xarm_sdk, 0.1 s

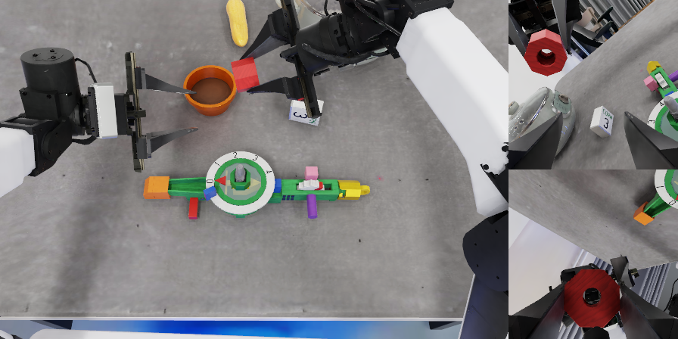R 393 10 248, 3 82 -58, -87 -26 -41, 40. L 366 98 193, 21 -96 -17, -75 -5 -66, 50. Camera 4 -1 706, 46 0 -89, 3 -100 2
right.set_servo_cartesian([392.8, 9.6, 247.6, -144.5, 45.0, -46.8])
right.set_gripper_position(383)
left.set_servo_cartesian([365.6, 98.5, 193.2, -104.3, -47.4, -157.1])
left.set_gripper_position(484)

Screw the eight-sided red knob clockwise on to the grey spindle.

right.set_servo_cartesian([392.9, 9.7, 247.7, -144.5, 45.0, -46.7])
right.set_gripper_position(0)
left.set_servo_cartesian([360.7, 100.5, 188.5, -112.6, -57.6, -150.1])
left.set_gripper_position(494)
